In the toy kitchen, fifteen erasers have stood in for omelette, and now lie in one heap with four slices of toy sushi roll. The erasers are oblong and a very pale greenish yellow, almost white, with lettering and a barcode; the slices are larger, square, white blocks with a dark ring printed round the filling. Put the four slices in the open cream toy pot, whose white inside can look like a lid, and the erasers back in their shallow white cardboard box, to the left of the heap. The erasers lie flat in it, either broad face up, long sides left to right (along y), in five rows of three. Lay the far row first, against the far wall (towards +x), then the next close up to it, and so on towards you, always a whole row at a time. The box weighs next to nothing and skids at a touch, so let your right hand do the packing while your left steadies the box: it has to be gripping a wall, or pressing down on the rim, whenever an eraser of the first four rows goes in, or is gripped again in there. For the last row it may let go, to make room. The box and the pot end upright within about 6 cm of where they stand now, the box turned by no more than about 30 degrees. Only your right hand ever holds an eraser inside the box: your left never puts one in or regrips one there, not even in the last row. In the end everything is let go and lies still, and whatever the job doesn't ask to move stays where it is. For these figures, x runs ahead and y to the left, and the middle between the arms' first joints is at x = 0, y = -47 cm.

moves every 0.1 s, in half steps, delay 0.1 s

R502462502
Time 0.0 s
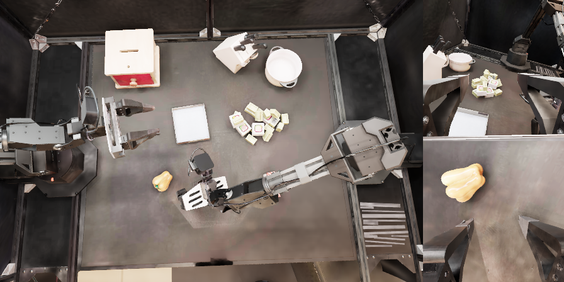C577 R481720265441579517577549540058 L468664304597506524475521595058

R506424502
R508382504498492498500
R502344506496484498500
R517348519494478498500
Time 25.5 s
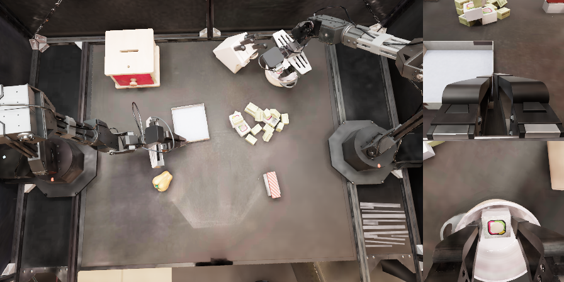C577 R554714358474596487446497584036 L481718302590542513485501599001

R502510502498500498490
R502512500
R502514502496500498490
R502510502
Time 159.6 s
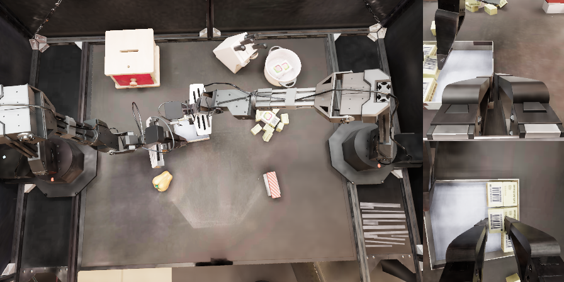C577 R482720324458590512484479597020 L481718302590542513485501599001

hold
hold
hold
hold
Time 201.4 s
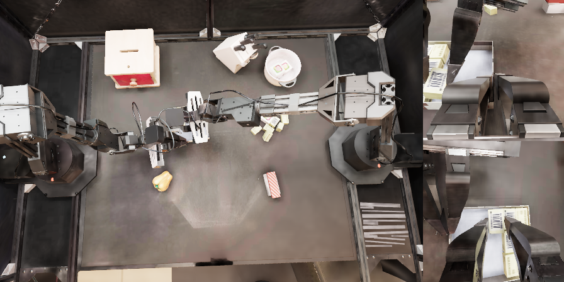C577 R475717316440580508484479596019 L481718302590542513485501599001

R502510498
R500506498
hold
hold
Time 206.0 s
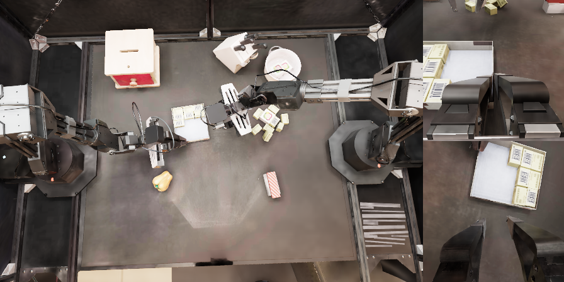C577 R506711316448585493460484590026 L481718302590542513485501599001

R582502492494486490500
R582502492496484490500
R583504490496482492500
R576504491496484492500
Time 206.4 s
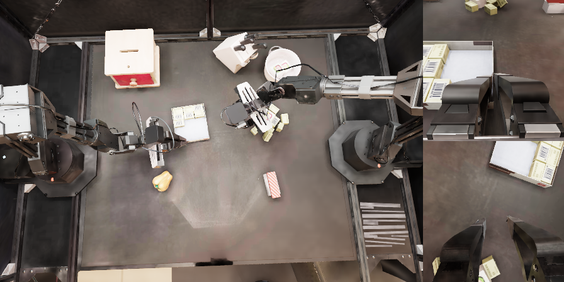C577 R521710315453587486450487586026 L481718302590542513485501599001

R554504492496492494500
R544510494496492494500
R540514492496492494500
R540514492494492494500
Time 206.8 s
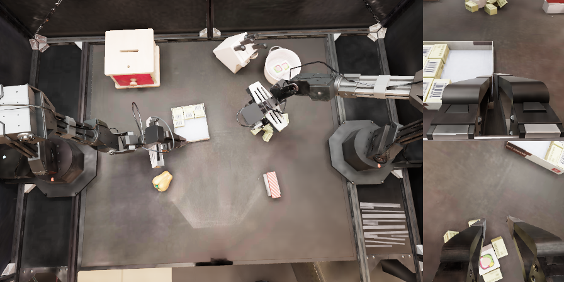C577 R530710315456588483444488582026 L481718302590542513485501599001

R534512494494494496500
R530512493496494496500
R524512493496496496500
R522512493496496496500
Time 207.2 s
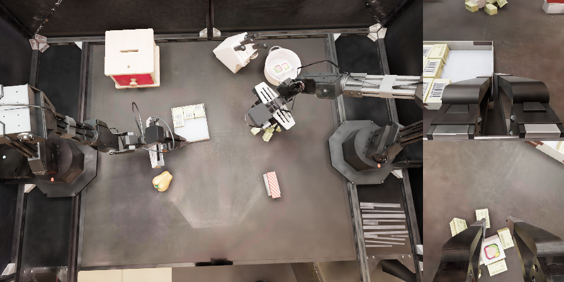C577 R535711315458589481440489580026 L481718302590542513485501599001

R522512493496496496500
R522512493496496496500
R518508493496496496500
R514508493496498496500
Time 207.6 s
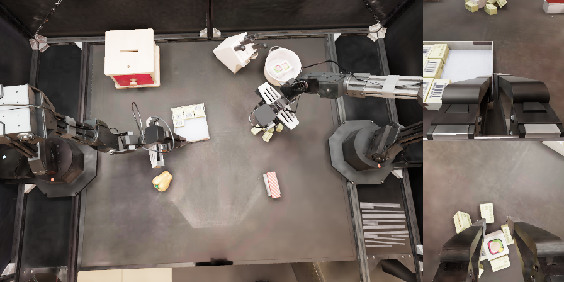C577 R538712315459589480439490578026 L481718302590542513485501599001

R510508492
R508508494
R506506494
R506508494
R506508496
R504506496
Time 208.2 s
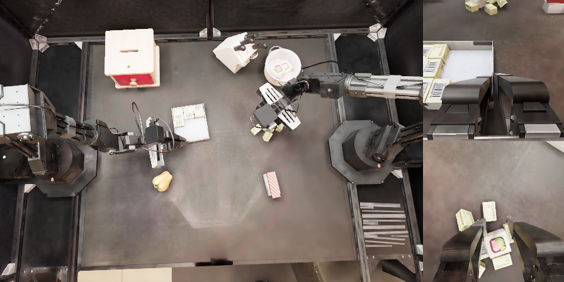C577 R539712314460589479438490578026 L481718302590542513485501599001

R504506498
R502506498
R502506498
R500504498
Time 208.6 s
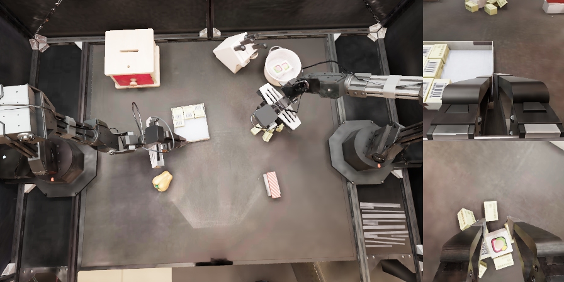C577 R539713314460589478438491578026 L481718302590542513485501599001

hold
hold
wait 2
R490506492498498498500
R483512485498494496500
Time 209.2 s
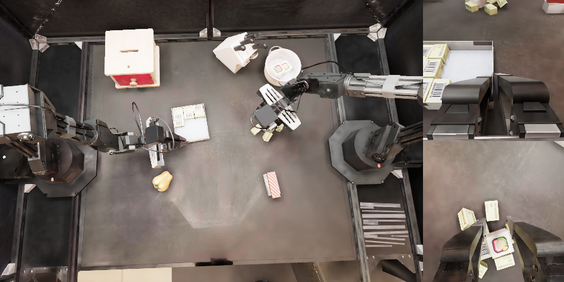C577 R539713314461589478438492578026 L481718302590542513485501599001

R477512483498492498500
R475508483498492498500
R480508491
R486508495498498498500
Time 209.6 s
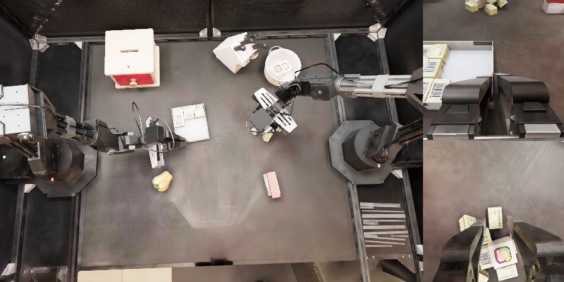C577 R537717311465590475435496576026 L481718302590542513485501599001

R490508498
R490506498498498498500
R490504500
R488504499
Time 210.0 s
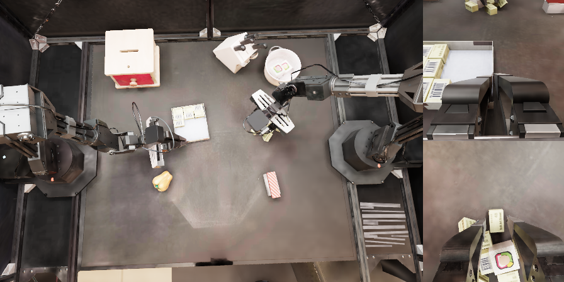C577 R537719311467591473435499576026 L481718302590542513485501599001

R490500500
R492496500
R492494500
R490494500
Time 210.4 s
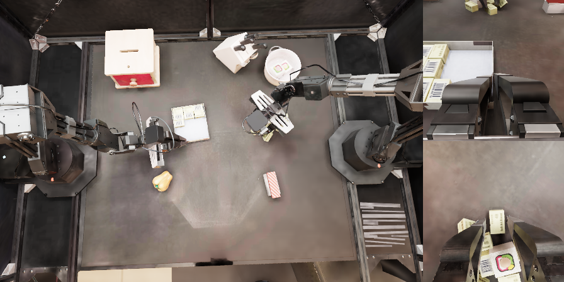C577 R537720311468591473435500576026 L481718302590542513485501599001

R492494500
R492494500
R492494500
R494496500
R496498500
hold
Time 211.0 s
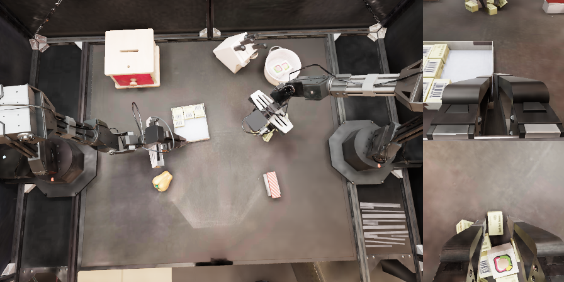C577 R536720311467590473435499576026 L481718302590542513485501599001

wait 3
R500498504500502498500
hold
R502504502
R502508502498502498500
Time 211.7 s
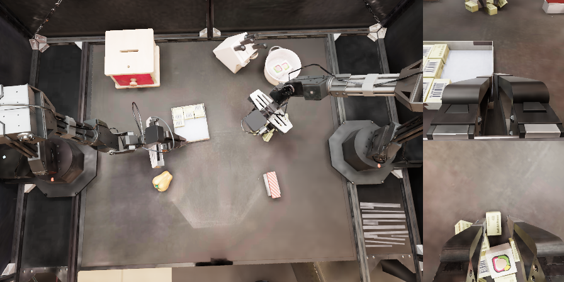C577 R536719311467591473435498576026 L481718302590542513485501599001

R502514502498502496500
R504516500496502494500
R500510502
R502506502
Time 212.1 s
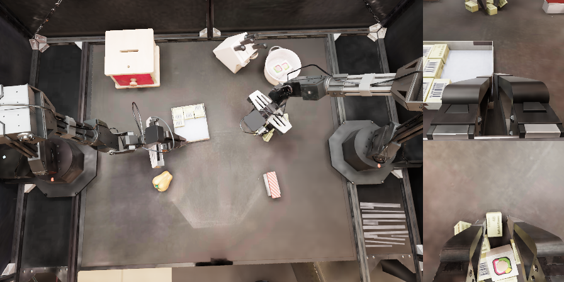C577 R536721311468591473435500576026 L481718302590542513485501599001

R502504502
R502504502
R504504502
R504502502
hold
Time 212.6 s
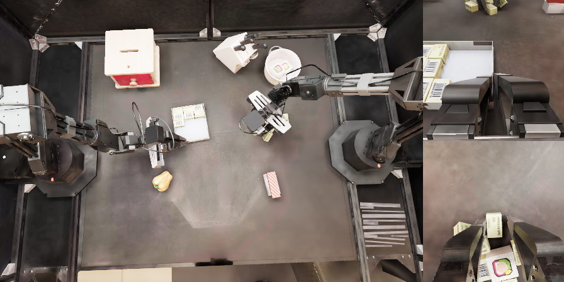C577 R536721311469591472435501576026 L481718302590542513485501599001

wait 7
R500502498500498500484
R500500500500498500484
R500502500500500500491
R500502500500500500492
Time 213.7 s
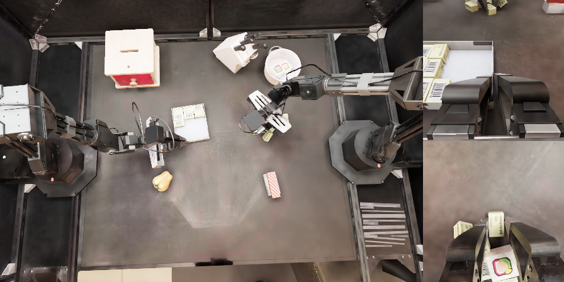C577 R536722311469591472435501576019 L481718302590542513485501599001

R500502498500500500492
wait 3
R500470500506500508490
R498440502509500516490
R488416501511508517490
R478412499510516508490
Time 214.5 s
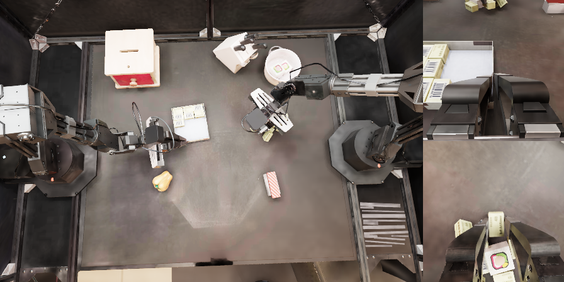C577 R535716312464590475436496577019 L481718302590542513485501599001

R452442496508520504490
R426466497510518506490
R420484498510516506490
R418492498510516504490
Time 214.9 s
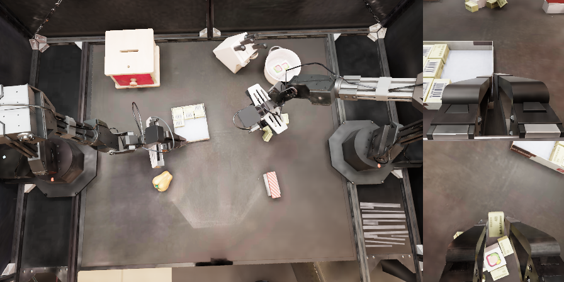C577 R528708312460590484447491585019 L481718302590542513485501599001

R412494502508518504490
R416494500508518504490
R416494500508518506490
R412492500510518506490
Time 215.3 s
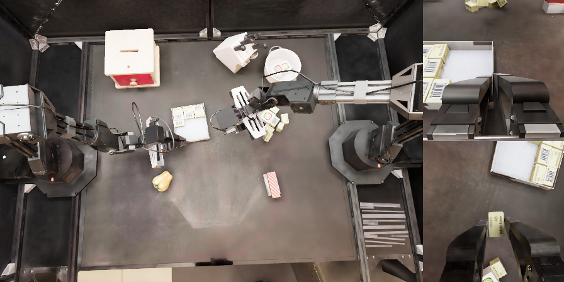C577 R514709312458591493459488590019 L481718302590542513485501599001

R414488498510516506490
R414490500508516506490
R414490502508516508490
R420490502508516508490
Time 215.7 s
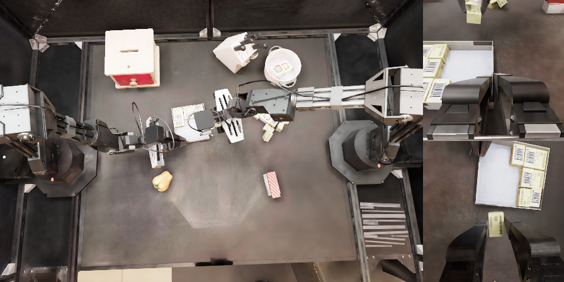C577 R501710313457590502471484594019 L481718302590542513485501599001

R444486499506508506490
R452488502506504506490
R458492508506506506490
R458492510504506506490
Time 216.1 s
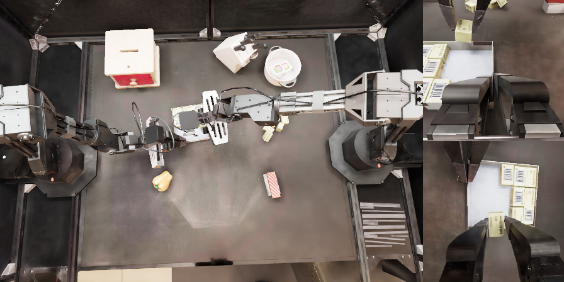C577 R492712314457590507478481596019 L481718302590542513485501599001

R464490506504504506490
R468488505504504506490
R470486503504502506490
R472486501502502508490
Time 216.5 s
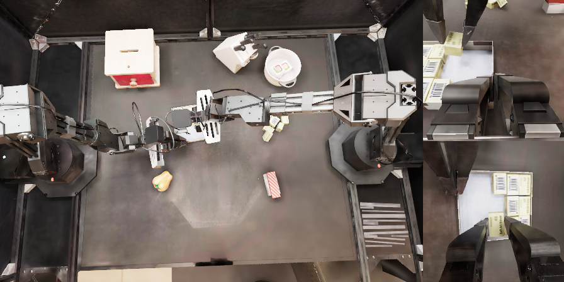C577 R487714316457590510481480596019 L481718302590542513485501599001

R474484501502502508490
R472484501502502508490
R474482501502502506490
R480478499502500506490
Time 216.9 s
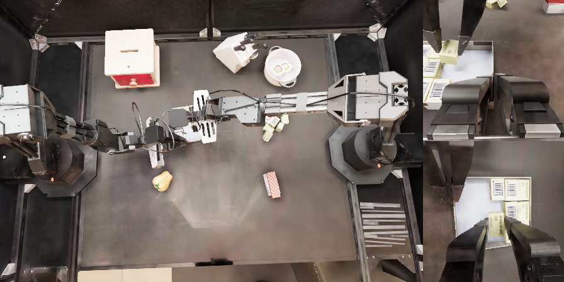C577 R485715317456589511483480596019 L481718302590542513485501599001

R484478497502500506490
R488476497502500506490
R488478497502500506490
R488478497502500506490
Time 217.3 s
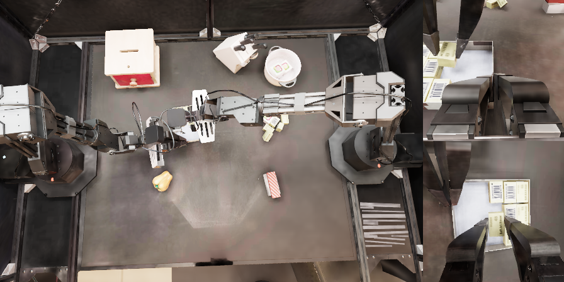C577 R484715317456589511483480596019 L481718302590542513485501599001

R490480496502498506490
R492480496
R494482498
R496486502
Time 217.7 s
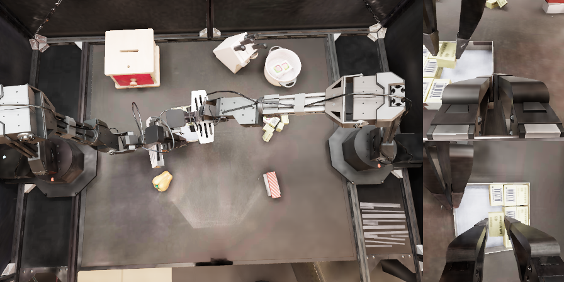C577 R483714316455589512483479596019 L481718302590542513485501599001

R496486502
R498490500
R500496500
hold
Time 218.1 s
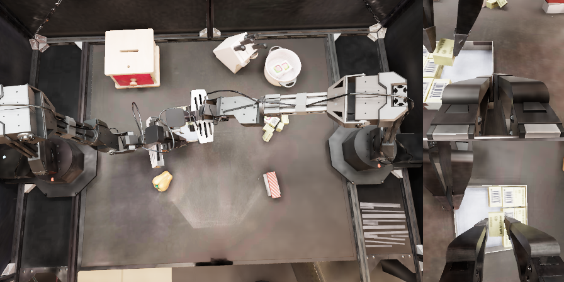C577 R483713316454588512484478596019 L481718302590542513485501599001

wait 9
R500504504
R500506510500502498490
R500510510
R500514510
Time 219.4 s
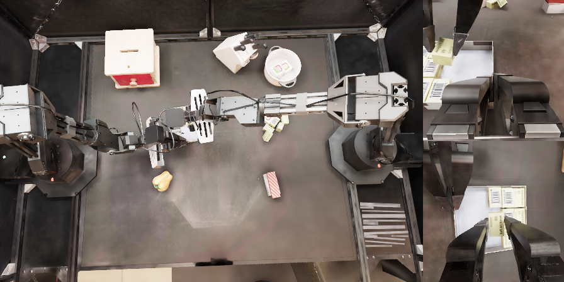C577 R483712316454588512483478596019 L481718302590542513485501599001

R502520510
R502524510500502496490
R502530508498502494490
R504536506498502492490
R504536508498504492490
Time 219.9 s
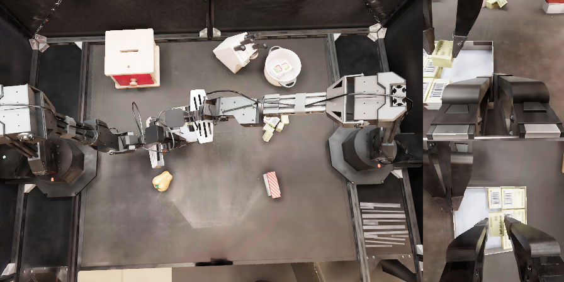C577 R482713317454588512483478596019 L481718302590542513485501599001

R504536508498502494490
R504534508498502494490
R504534508498502494490
R504530508498502494490
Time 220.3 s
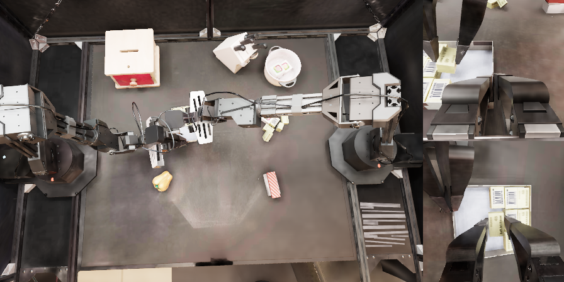C577 R482716316456589512482479596019 L481718302590542513485501599001

R502524508
R502520510
R504520508
R504520510
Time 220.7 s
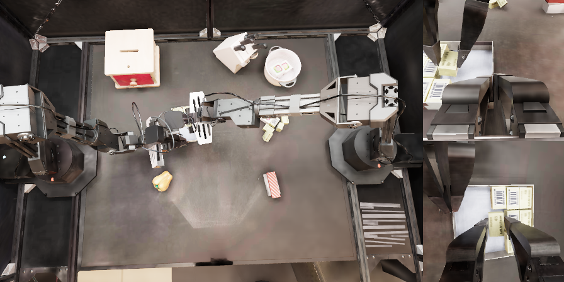C577 R482717316456589511482479596019 L481718302590542513485501599001

R504520510
R504514508
R502508504
hold
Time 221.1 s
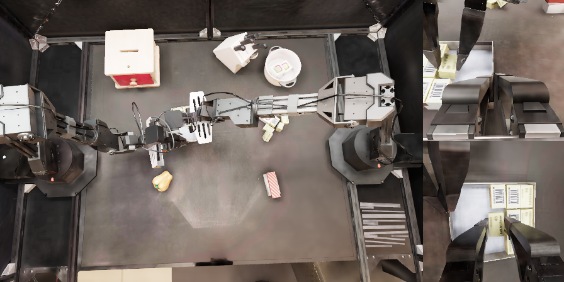C577 R483719317458590511483480596019 L481718302590542513485501599001

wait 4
R498500506
R494498510500502502490
R493500512
R493500512
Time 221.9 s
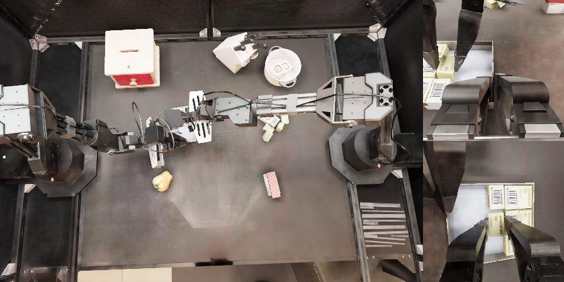C577 R482720318458590511483480596019 L481718302590542513485501599001

R496500508
R498500504
R498500504
R498500504
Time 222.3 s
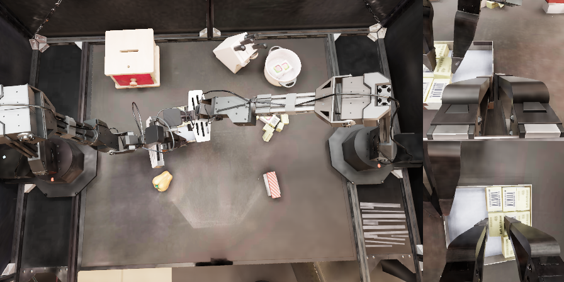C577 R481720318457590511484480597019 L481718302590542514485501599001

R500500506
R500498504
R500500504
R500500504
R500500504
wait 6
R500500504500502500514
R500500502500502500508
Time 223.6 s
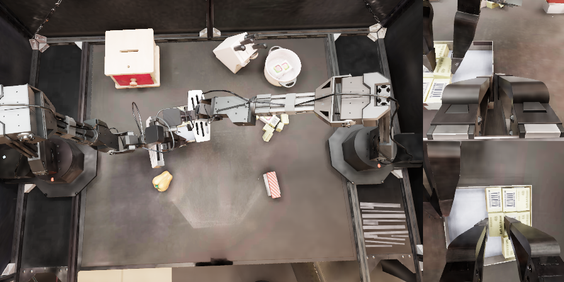C577 R481720319457590512484480597020 L481718302590542514485501599001

hold
R500500492
R500500492
R500500492
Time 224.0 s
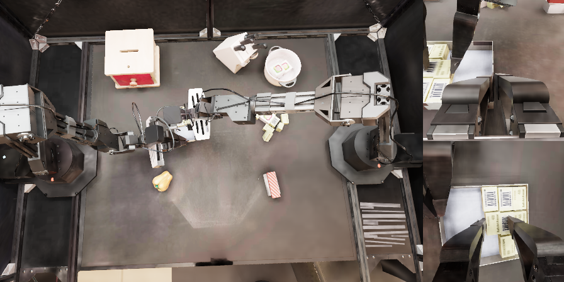C577 R481720320457590512485480597027 L481718302590542514484501599001

R500500494
R500500494
R500486496502500502500
R500470494502500506500
R514456497
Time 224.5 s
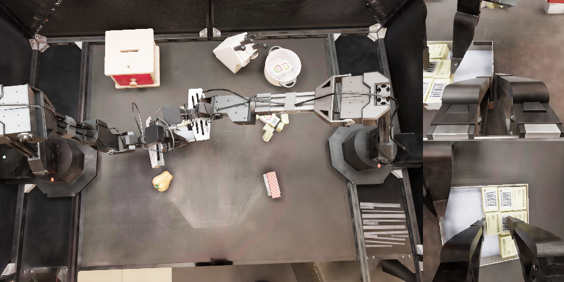C577 R481720320457589513485479597026 L481718302590542514485501599001

R530444501500500506500
R554450500498508498500
R574462495496514490500
R576472495495516486500
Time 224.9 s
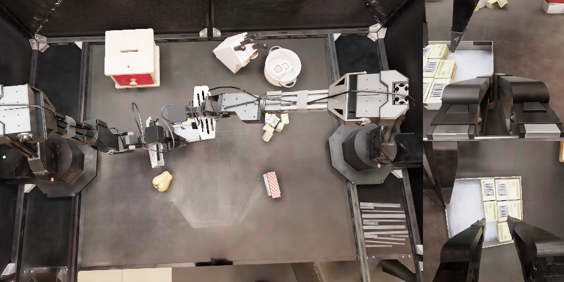C577 R487713320457589514488479597026 L481718302590542514485501599001

R580480496495516484500
R586488496493518482500
R592492494493520482500
R568494495495514488500
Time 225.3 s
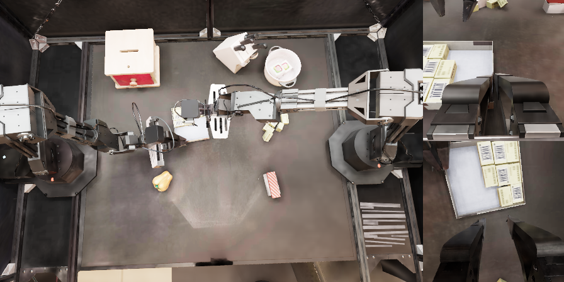C577 R500710319468594514497484599026 L481718302590542514485501599001

R568496493495512488500
R580500494493516486500
R590500494491520484500
R570502497493514486500
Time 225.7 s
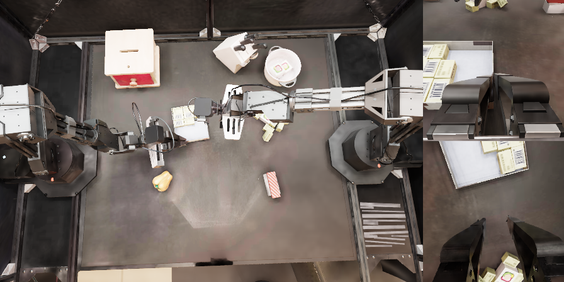C577 R512710318477596514505487599026 L481718302590542514485501599001

R570502497493514486500
R580504494491516486500
R592504492489520483500
R570504495493514488500
